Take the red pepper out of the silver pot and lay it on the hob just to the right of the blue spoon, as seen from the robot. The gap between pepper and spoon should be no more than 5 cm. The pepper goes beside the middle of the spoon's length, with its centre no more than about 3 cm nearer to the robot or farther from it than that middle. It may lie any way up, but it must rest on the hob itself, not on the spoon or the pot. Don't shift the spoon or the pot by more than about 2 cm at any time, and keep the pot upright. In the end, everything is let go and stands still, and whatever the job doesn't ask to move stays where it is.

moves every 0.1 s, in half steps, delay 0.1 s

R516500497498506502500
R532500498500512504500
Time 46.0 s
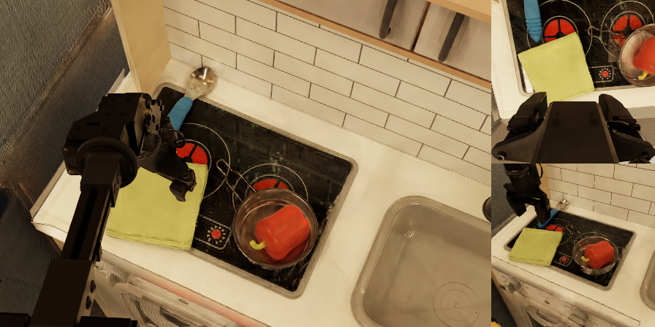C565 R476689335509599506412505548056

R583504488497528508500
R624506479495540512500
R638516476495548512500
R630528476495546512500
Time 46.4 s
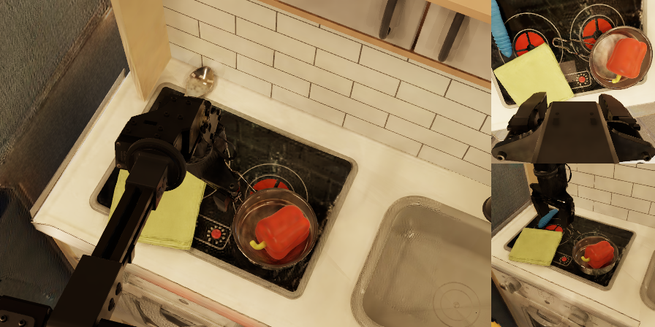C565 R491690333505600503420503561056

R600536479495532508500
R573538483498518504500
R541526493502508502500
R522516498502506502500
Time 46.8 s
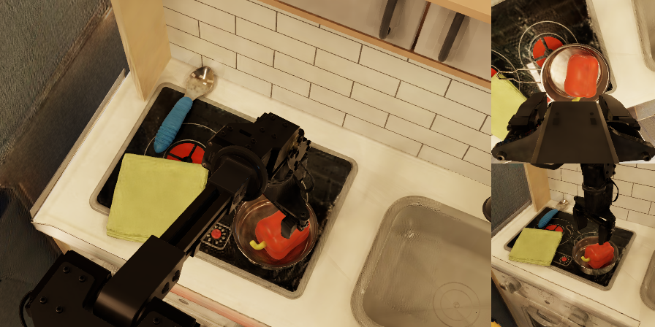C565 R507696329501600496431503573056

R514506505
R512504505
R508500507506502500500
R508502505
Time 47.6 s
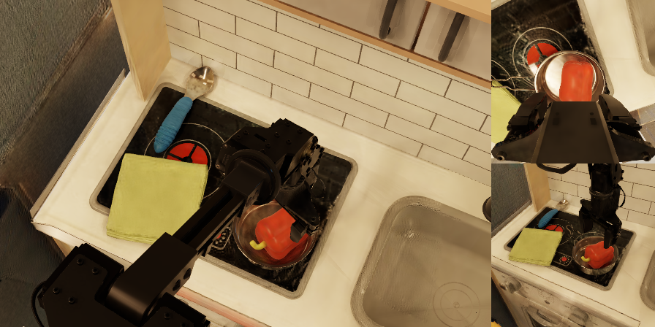C565 R509697329500600497433502574056

hold
hold
R498514494
R497528488
R497540488
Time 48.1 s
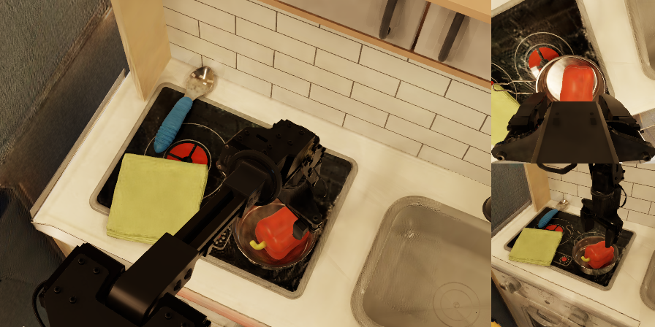C565 R510698329501600500432500574056

R495550488
R492546493
R486542497
R488530497
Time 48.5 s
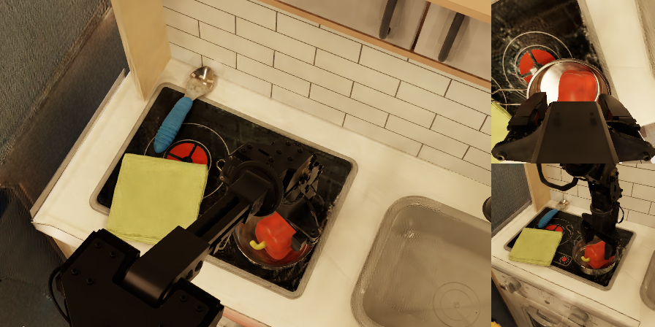C565 R510706329501600500433500574056

R488520497
R490506497
R492496497
R490498495498500502474
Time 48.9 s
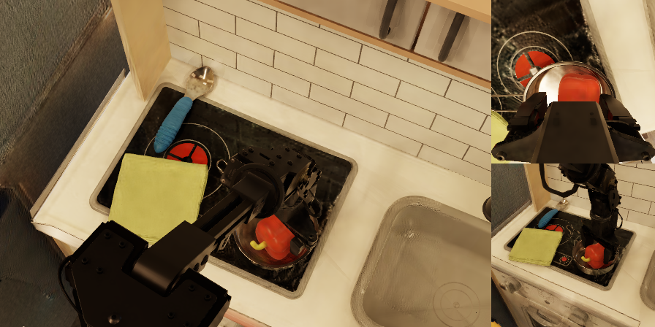C565 R509709329501600500433500574056

R492500497498500500474
R492500497498498500484
R492500497498498502486
R492500495498500502487
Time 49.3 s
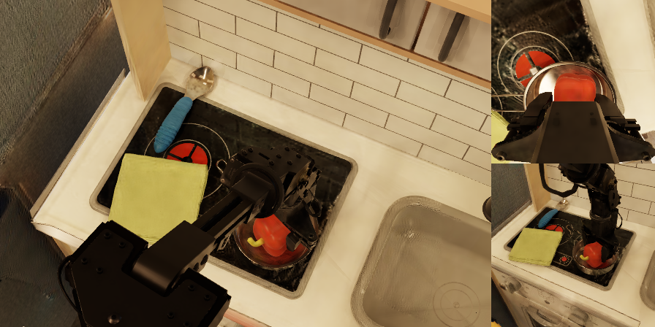C565 R509709329501600500432500574044

R492500495498500502487
R498484502
R502466506
R506442504
R510426503
R510438503
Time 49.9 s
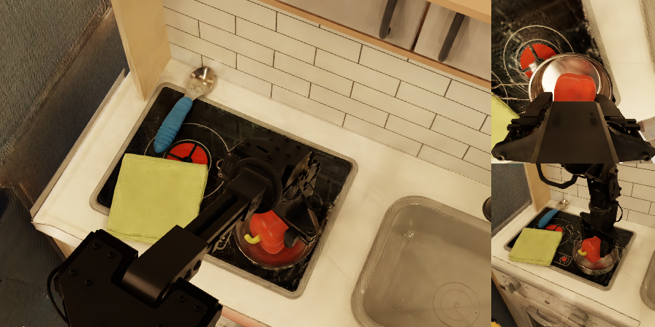C565 R508702328499600498432501573043

R510454501
R508476499
R506488500
R506494498
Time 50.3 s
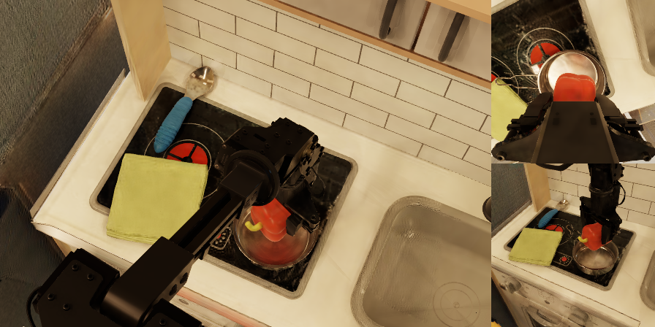C565 R509696329499600499432500573043

R506494498
R504494500
R506494498
R506496500
hold
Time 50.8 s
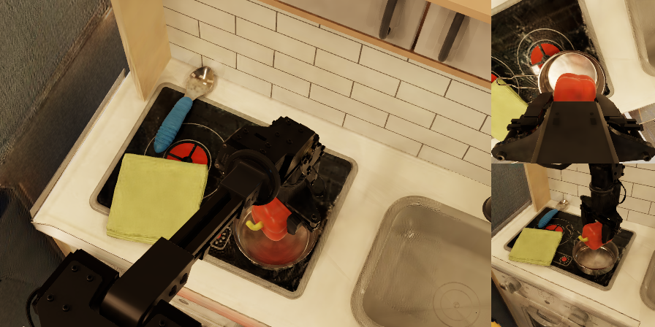C565 R509695329499600500432500574043

hold
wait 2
R493500512498496498490
R486502525500492500490
R467506560500478500490
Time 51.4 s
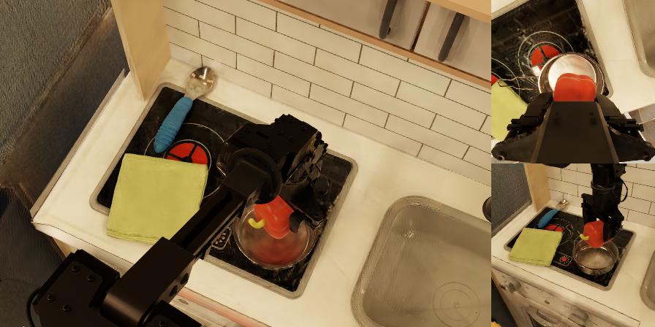C565 R509694330500600500432500573043

R447510590498468500490
R434514609498460500490
R429518611496458502490
R432532601496462500490
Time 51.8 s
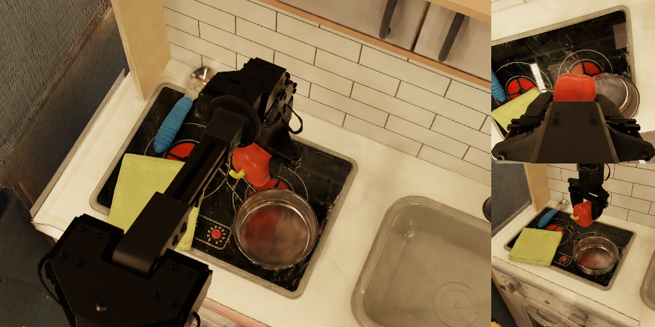C565 R503694345500600502422499563043

R439544594498466500490
R451560563496478500490
R465572539496490500490
R479564516
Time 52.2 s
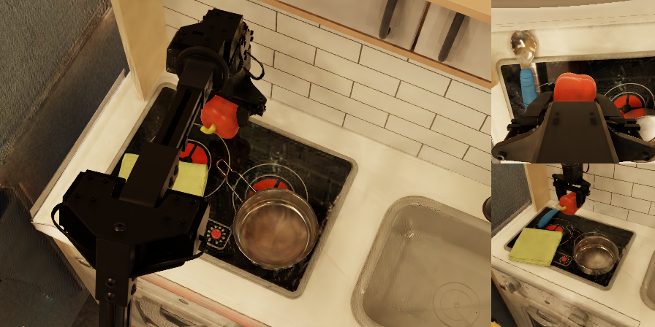C565 R492701363500600500411500546043

R487548507
R492528503
R494518502
R494512502
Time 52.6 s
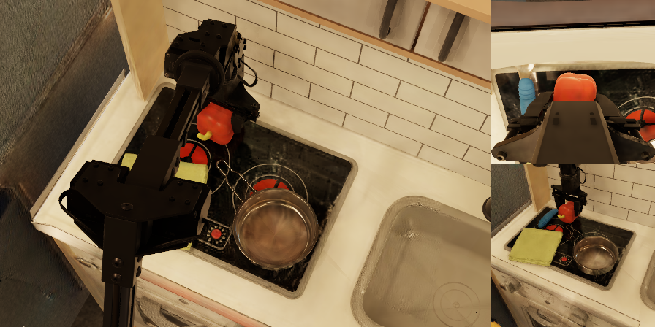C565 R491708364500600499411500545043

R494508502
R494506502
R494506502
R494506500
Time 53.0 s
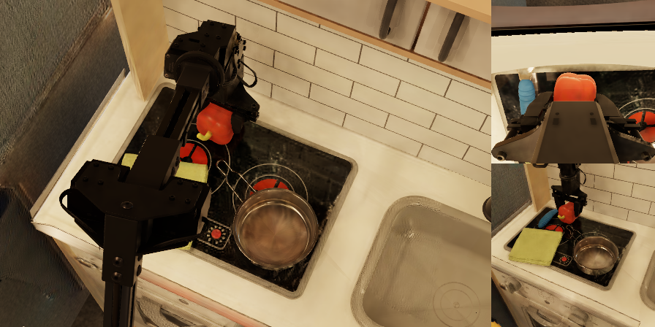C565 R491708365500600499410500544043

R496504502
hold
hold
hold
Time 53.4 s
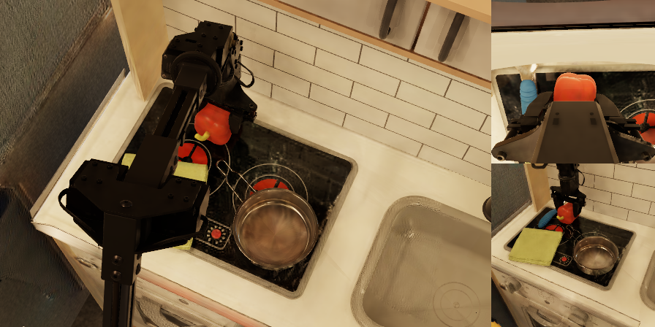C565 R490709365500600499410500544043

hold
R500500500500500500514
R500500500500500500513
R500500500500500500510
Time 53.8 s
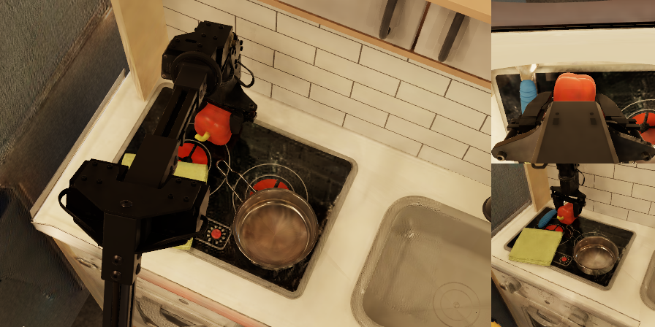C565 R490709365500600499410500544049

hold
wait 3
R498488500
R500474500
R500448496
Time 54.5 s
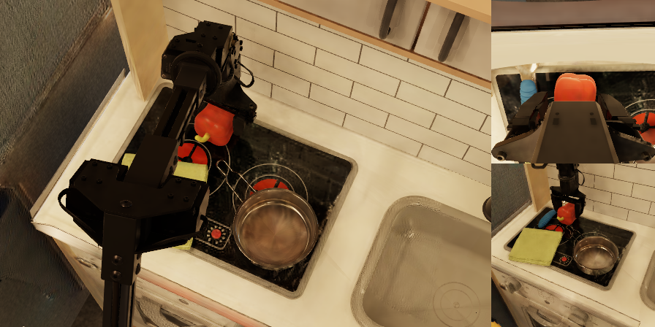C565 R490709365500600499410500544055

R500424494
R496424480
R493438465
R493462465
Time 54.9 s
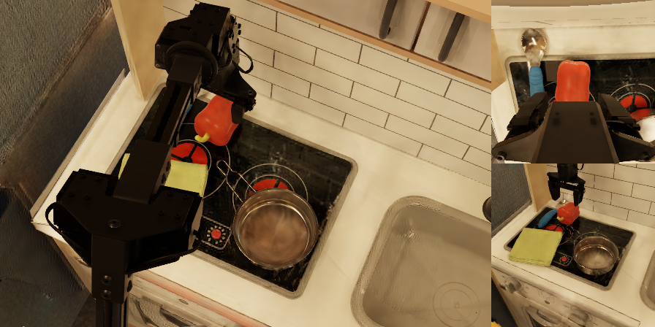C565 R490698362500600501410500544055

R496478474
R497490486
R500494494
R500496496
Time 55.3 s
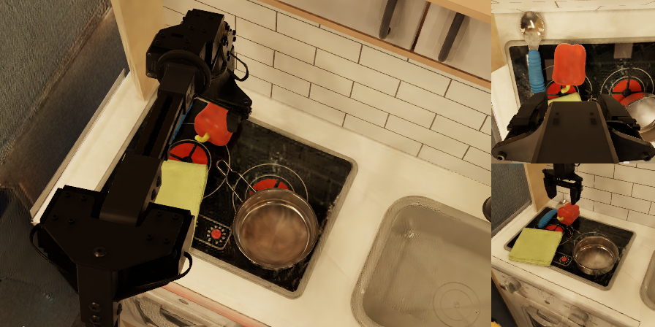C565 R489694358500600500410500544055

R500496496
R500496498
R500496498
hold
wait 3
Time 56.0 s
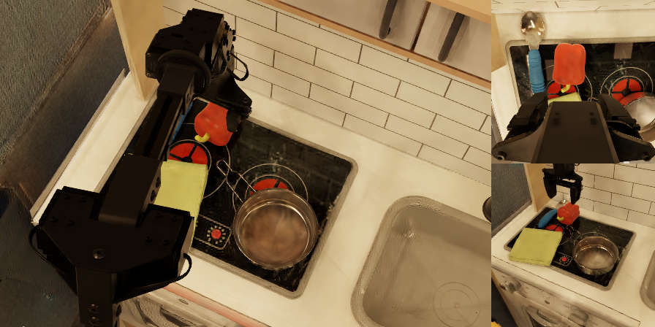C565 R489694358500600501410500544055

hold
hold
hold
hold
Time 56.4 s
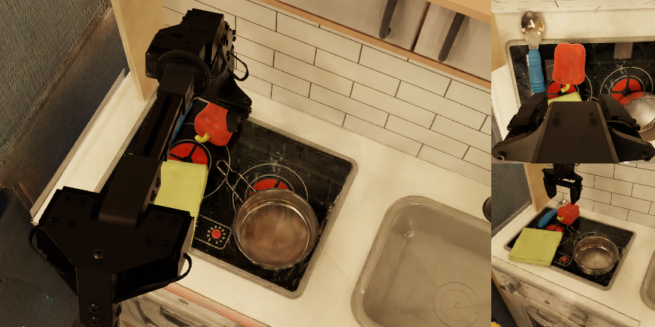C565 R489694358500600501410500544055

hold
hold
hold
hold
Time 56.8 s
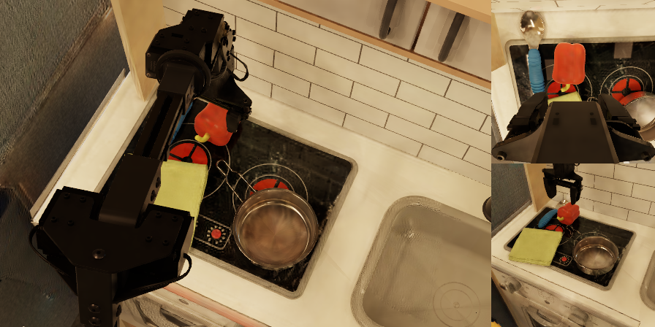C565 R489694358500600501410500544055

hold
hold
hold
